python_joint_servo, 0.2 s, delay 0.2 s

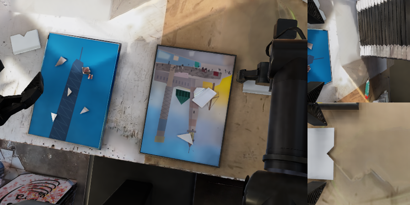R joints -17 -24 8 -66 -11 75 16, 339 -395 -8, 0 0 -100, 1 -100 0, 101. L joints 58 11 3 -141 7 23 -3, 267 216 228, 80 -14 -58, -16 -99 2, 103. Camera 188 -178 850, 5 11 -99, 14 -98 -10
right.servo_j([-0.298, -0.421, 0.139, -1.155, -0.192, 1.309, 0.271])
right.gripper.move(0.101)
left.servo_j([1.004, 0.187, 0.059, -2.465, 0.128, 0.396, -0.049])
left.gripper.move(0.103)

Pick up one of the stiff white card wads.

right.servo_j([-0.299, -0.422, 0.138, -1.159, -0.192, 1.313, 0.272])
right.gripper.move(0.079)
